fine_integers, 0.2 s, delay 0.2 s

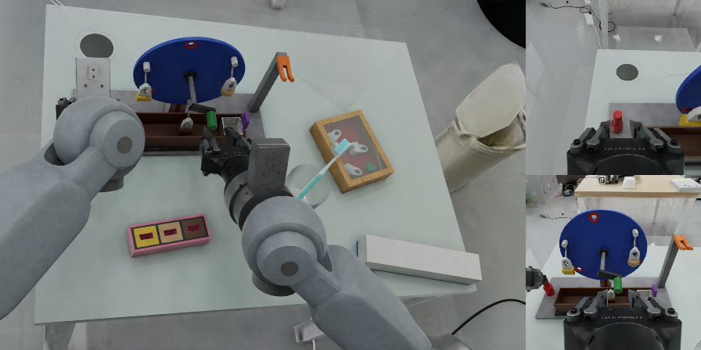R 563 -13 171, 81 3 -59, 4 -100 0, 30. L 650 175 91, 64 2 -77, 4 -100 1, 30. Camera 161 195 880, 40 -33 -86, -13 -94 31
56348,-1256,17065,-27871,-522,-14099,3039,65024,17518,9145,-29475,-659,-10732,2982

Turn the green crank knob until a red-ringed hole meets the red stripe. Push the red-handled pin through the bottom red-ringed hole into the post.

57637,-1104,15980,-27863,-481,-14074,3000,65863,17871,7676,-29374,-705,-10694,2858
